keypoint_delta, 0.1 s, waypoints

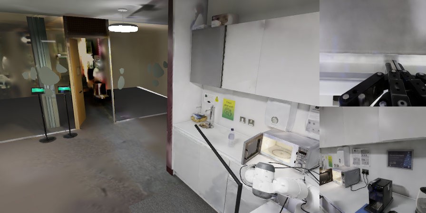R 996 1103 1429, 80 42 43, -48 2 87, 0. Camera 1060, 0 27 96, 100 0 0

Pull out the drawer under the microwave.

R507510509503498499499497507
